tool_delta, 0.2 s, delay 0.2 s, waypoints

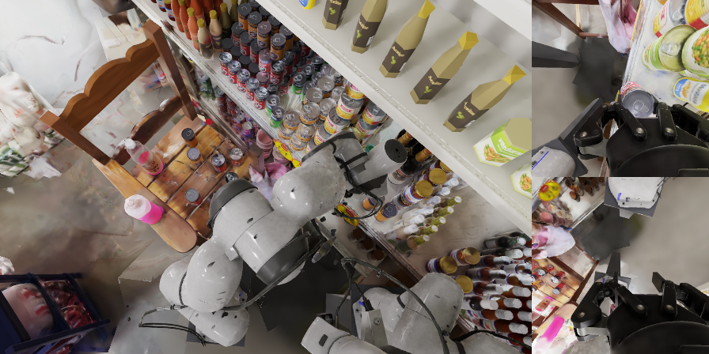R 143 878 -153, -9 100 -1, 13 0 -99, 72. L 300 1100 315, -12 99 1, 56 6 82, 56. Camera 1335, 0 95 30, 100 0 0

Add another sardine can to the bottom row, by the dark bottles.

R499501500500500501501 L455537518502500502460
